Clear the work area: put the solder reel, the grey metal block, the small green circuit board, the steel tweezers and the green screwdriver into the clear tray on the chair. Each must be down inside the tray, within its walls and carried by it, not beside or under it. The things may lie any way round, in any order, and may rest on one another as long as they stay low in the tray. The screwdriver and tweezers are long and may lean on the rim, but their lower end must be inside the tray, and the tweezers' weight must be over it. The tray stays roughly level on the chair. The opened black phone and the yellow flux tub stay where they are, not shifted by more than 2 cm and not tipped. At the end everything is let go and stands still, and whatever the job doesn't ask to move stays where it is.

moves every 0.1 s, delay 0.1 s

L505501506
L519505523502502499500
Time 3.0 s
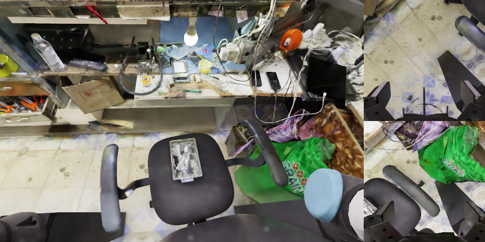C559 R626566325501600497580497440085 L388567314498600499579501438085

L540512547503504498500
L568522573505506496500
L598534595507508494500
L585531579506507495500
L606543585507508494500
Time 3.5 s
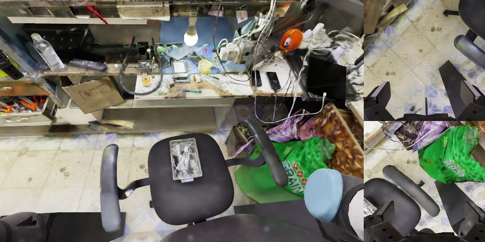C559 R626566325501600497580497440085 L402571329501600503576501435085

L581534561505506495500
L604548567505507494500
L581538549504506495500
L606554554505507494500
L582543539503506495500
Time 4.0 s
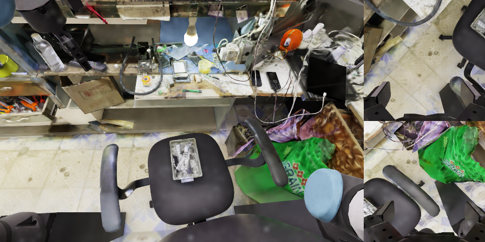C559 R626566325501600497580497440085 L430583350508599508571501430085

L604558541504507494500
L617569537504508493500
L596558528503507494500
L599564522503507493500
L589560515503506494500
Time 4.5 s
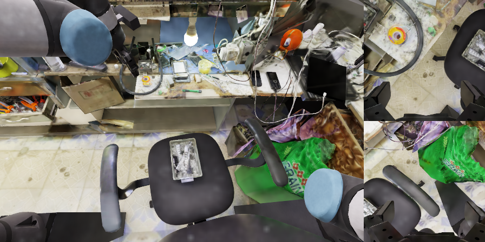C559 R626566325501600497580497440085 L460599362515598512566499425085

L573551509502505495500
L552537505502504497500
L532524502501502498500
L517514500
L509508500
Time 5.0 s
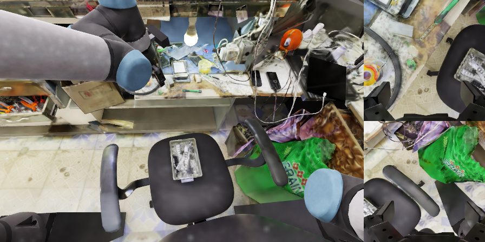C559 R626566325501600497580497440085 L480612365520597514562498421085

L504505499
L502503499
L501502499
hold
hold
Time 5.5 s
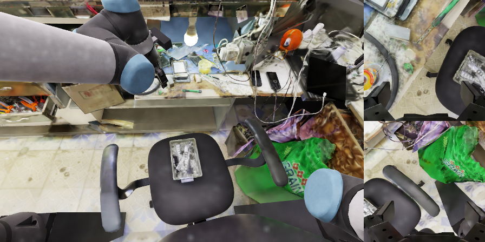C559 R626566325501600497580497440085 L482614365520597514562498421085

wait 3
L506508510501502498500
L520527534504506495500
L531547556507510492500
L533552561508511491500
L525543549507509493500
L515529533505506495500
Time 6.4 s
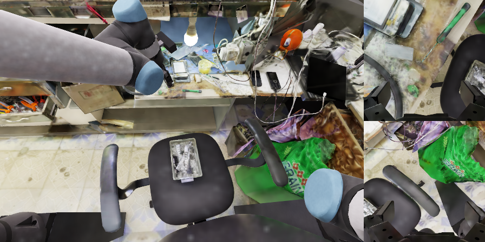C559 R626566325501600497580497440085 L488622374527595516556498417085

L507516519503503497500
L502508510
L500503506
L499501504
L499500502
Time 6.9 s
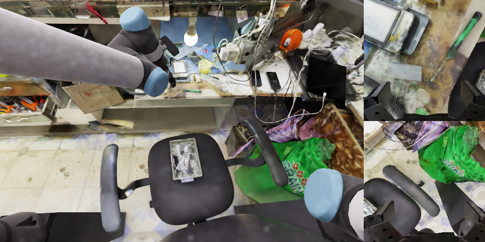C559 R626566325501600497580497440085 L491628380530594518553499415085

hold
hold
hold
hold
L499502504500500500479
L499503509500501500479
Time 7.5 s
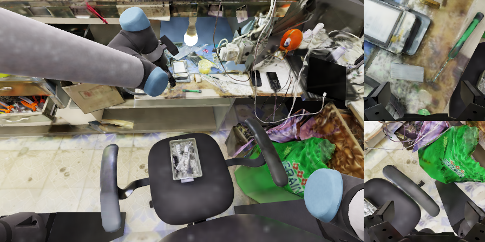C559 R626566325501600497580497440085 L491628381531593518553499415085

L498505514500501500479
L498507517
L498509519500501500494
L499510519
L500512516
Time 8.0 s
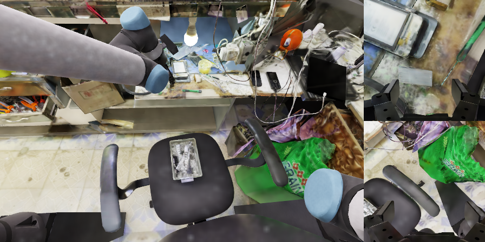C559 R626566325501600497580497440085 L491629385531593518552499415064

L501514513
L502516509
L502517506
L503516504
L503515503
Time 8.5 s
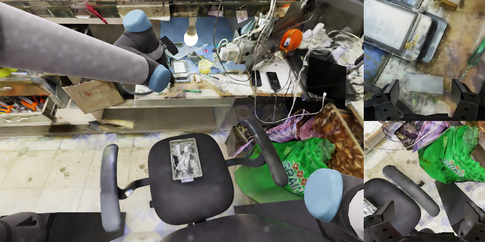C559 R626566325501600497580497440085 L491633389531593518552499415064

L502511502
L502508501
L501505500500500499460
L501503500500501499460
L501502500500500499460
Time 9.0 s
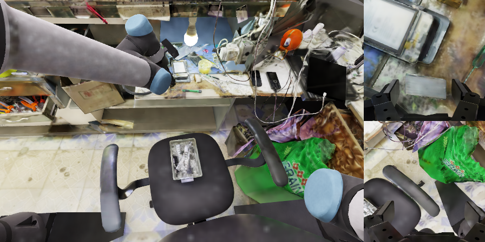C559 R626566325501600497580497440085 L491636389531593518552499415064

hold
L500502499500500500460
L499502499500500501460
L499502499500500501460
L499502499499500501460
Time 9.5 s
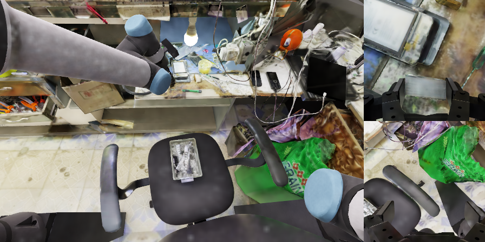C559 R626566325501600497580497440085 L492636390532593518552499415048

L499502499
L499502499
L499502499
L499502499
L499497498
L500492497
L500488495
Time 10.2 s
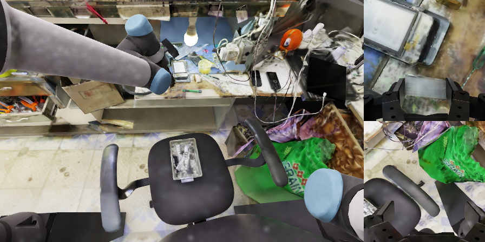C559 R626566325501600497580497440085 L492636390532593518552499415048

L500483494
L501481490
L502480487
L503482483
L503484480
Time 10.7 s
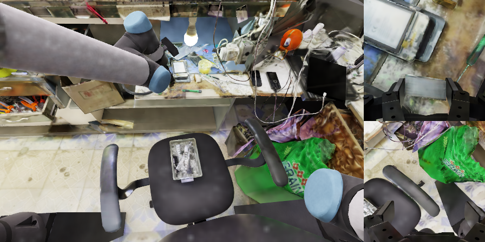C559 R626566325501600497580497440085 L491634387531594517552498415048

L503486478
L503487477
L504487477
L504487477
L504487477
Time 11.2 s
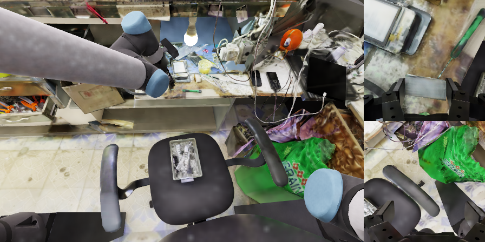C559 R626566325501600497580497440085 L491631381531594517552498415048

L504487476
L504487476
L504487477
L503488482
L503489483
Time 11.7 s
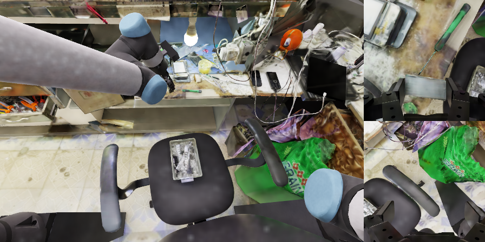C559 R626566325501600497580497440085 L492629374531594517552498415048

L503489484
L503490485
L503490486
L504490487
L503490487
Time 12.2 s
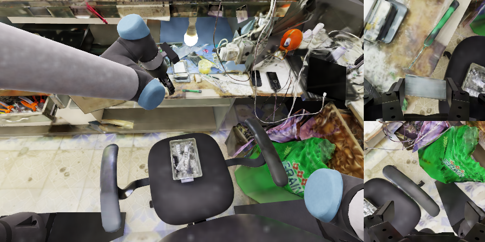C559 R626566325501600497580497440085 L492628369531594517552498415048

L503490488
L503491489
L503491490
L503491491
L503492492
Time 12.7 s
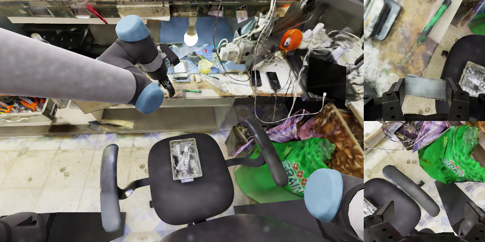C559 R626566325501600497580497440085 L492627366531594517552498415048

L503492492
L503492493
L503492494
L503492495
L503493495
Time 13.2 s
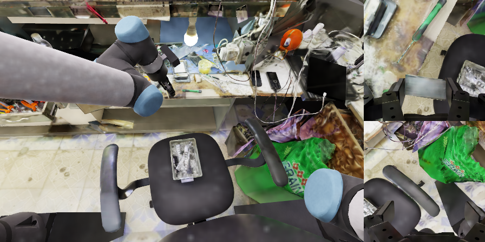C559 R626566325501600497580497440085 L492626364531594517552498415048

L502493495
L502493496
L502493496
L502493496
L503493496
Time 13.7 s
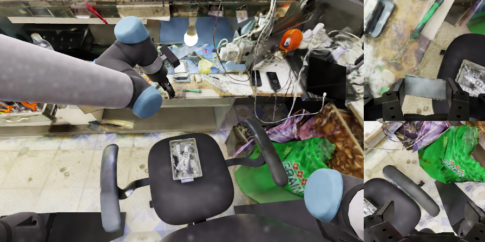C559 R626566325501600497580497440085 L492626362531594517552498415048

L503493496
L503493496
L503493496
L502492495
L502493496
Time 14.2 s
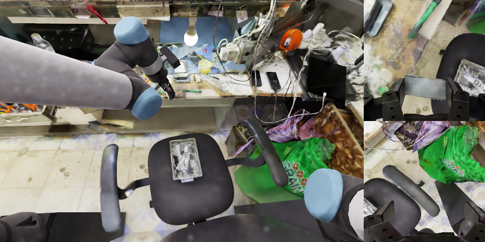C559 R626566325501600497580497440085 L492626361531594517552498415048

L502493497
L502493498
L502494499
L502494499
L502494500
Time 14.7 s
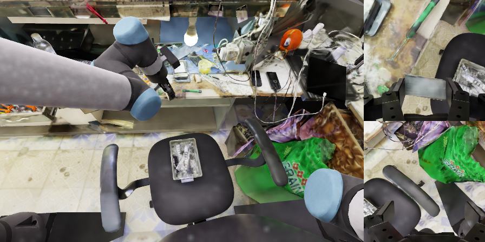C559 R626566325501600497580497440085 L492625360531594517552498415048

L502496500
L501497500
hold
hold
hold
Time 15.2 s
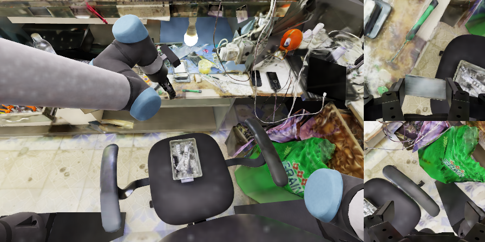C559 R626566325501600497580497440085 L493624360531593517552499415048

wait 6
L505510495500503500490
L520533480500509501490
L538567456500518502490
L553602425499528503490
L546591433499525502490
L547610409499532503490
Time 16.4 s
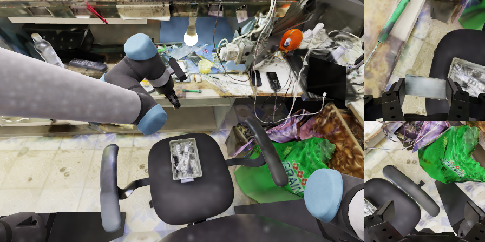C559 R626566325501600497580497440085 L501636352532594514541499409048

L532583429499524502490
L529599408500530502490
L519575428500523502490
L514589409500528502490
L506593399499531502490
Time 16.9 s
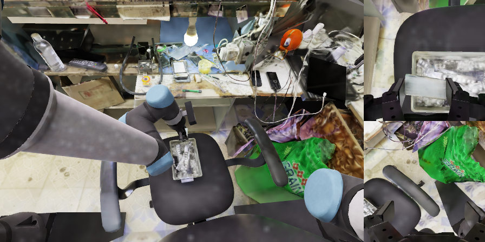C559 R626566325501600497580497440085 L511664328533594504514499401048

L502575417499525502490
L496570419499525502490
L493554436499520501490
L493538455500514501490
L495524471500509501490
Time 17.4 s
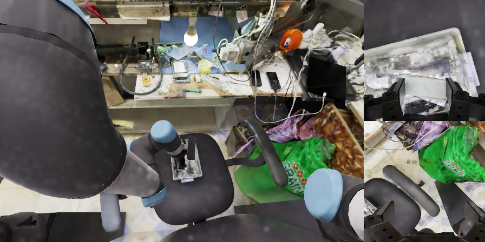C559 R626566325501600497580497440085 L512686304531595495488499401048

L496514484500505501490
L498507492
L498504495
L499503497
L499502498
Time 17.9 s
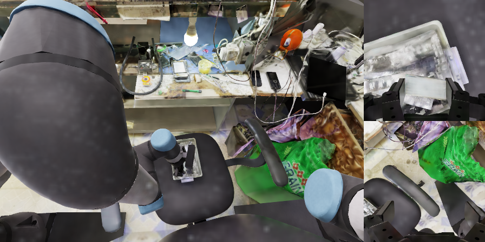C559 R626566325501600497580497440085 L511690298530595493482499402048

L499502499
hold
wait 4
L500503501
L500508501
L500508501
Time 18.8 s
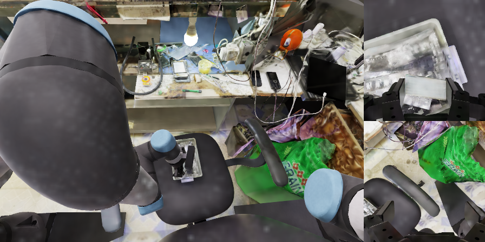C559 R626566325501600497580497440085 L511691298529595493481499402048

L501510501
L501510501
L501508501
L501505501
L501503501500500499514
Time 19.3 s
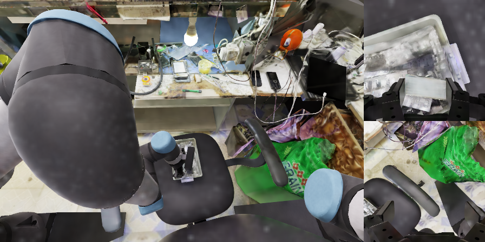C559 R626566325501600497580497440085 L510694298529595493481498402048

L501501501500500499514
L501500501500500499514
L501500501500500500514
L501500501500500500511
hold
